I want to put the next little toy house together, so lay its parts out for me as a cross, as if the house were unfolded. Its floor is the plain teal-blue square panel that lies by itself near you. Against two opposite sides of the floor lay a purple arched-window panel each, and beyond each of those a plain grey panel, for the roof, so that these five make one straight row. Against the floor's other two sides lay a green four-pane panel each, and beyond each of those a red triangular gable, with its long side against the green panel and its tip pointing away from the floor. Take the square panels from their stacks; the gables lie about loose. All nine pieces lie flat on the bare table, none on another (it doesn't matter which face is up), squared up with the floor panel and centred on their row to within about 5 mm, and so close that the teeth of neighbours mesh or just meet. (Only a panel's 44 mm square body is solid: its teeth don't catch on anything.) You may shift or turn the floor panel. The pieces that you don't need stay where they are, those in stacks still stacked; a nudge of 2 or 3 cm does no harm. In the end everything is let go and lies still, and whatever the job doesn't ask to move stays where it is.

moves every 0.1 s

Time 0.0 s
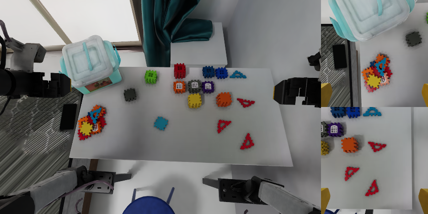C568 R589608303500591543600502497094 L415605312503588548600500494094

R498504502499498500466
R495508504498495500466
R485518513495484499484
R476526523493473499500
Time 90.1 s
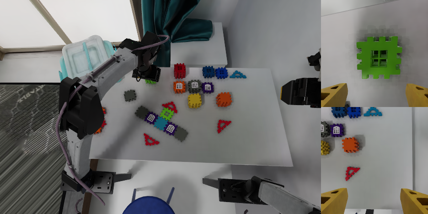C568 R589608303499590543600502497055 L479665354503597524598502480060

L502489509503499497500
L502489509503499497500
L502489509503499497500
L501491507502499497500
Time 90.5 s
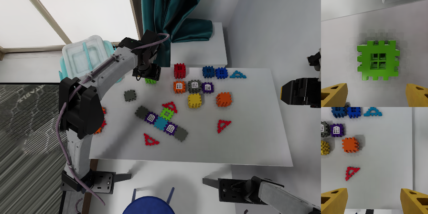C568 R589608303499590543600502497055 L480664355504597526598501480060

L500494504
L500497502
L502498501
L502499500
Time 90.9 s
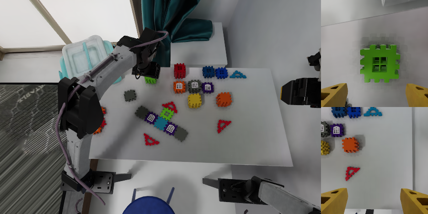C568 R589608303499590543600502497055 L479663357505596527598500481060

hold
L500502498
L500502499
L500502499
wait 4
L501507502500501501500
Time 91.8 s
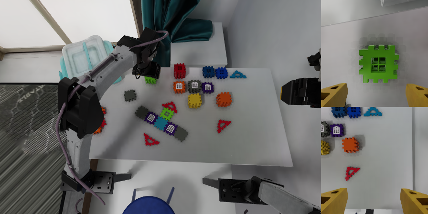C568 R589608303499590543600502497055 L480663357505596527598500481060

L501512505
L502515506
L502510506
L502506506
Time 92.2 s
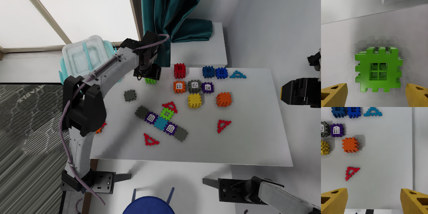C568 R589608303499590543600502497055 L480668357504597525598501481060

L502504506
L502505507
L502506507
L502506507
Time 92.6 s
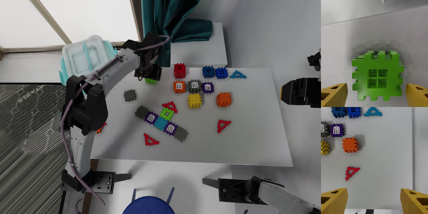C568 R589608303499590543600502497055 L480670358504597525598501481060

L502505507
L501502506
L501499505
L501497504
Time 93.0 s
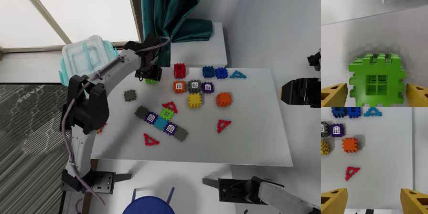C568 R589608303499590543600502497055 L481672359504597525598501481060

L501497504
L500497504
L500497504
L500498503
L500498502
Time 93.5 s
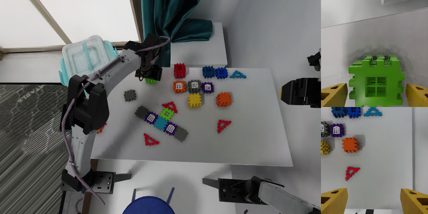C568 R589608303499590543600502497055 L481672359505597526598500480060

L499498502
L499498502
L499498501
hold
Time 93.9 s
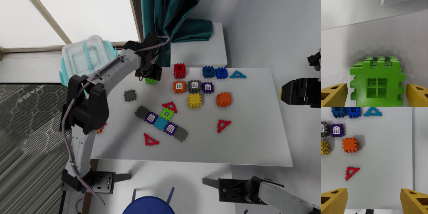C568 R589608303499590543600502497055 L481672360505596526598500480060

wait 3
L500498500
L500498500
L500498500
L500498500
L500498500
L500498500
hold
hold
L500498500
L500497500
L500498500
hold
hold
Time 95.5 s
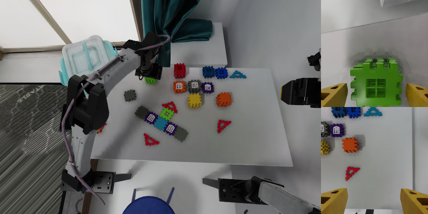C568 R589608303499590543600502497055 L481671360505596527598500480060

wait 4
L500501500
L500503500
L500503500
L500503500
L500503500
L500503500
L500502500
L500503500
L500503500
L500502500
L500502500
L500503500
L500502500
L500502500
L499502499
L500502499
L500502499
L499503499
L499503499
L499502499
L499503499
L499502499
L499502499
L499502499
L500502499
L500502499
L500502499
L500502499
